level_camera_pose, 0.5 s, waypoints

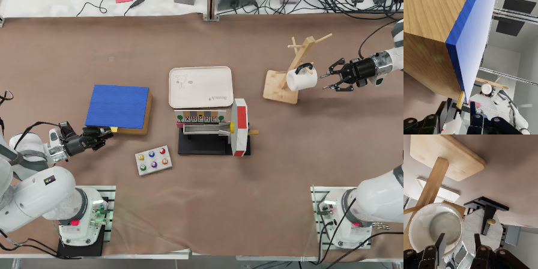R 493 871 523, -92 35 -17, 28 30 -91, 40. L -405 955 336, 88 18 43, 4 -95 32, 32. Camera 1046, -1 95 32, 100 1 0
R623718381408535483528530409040 L399739334588518543504405532032

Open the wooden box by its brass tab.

L400732338587523544503409541032
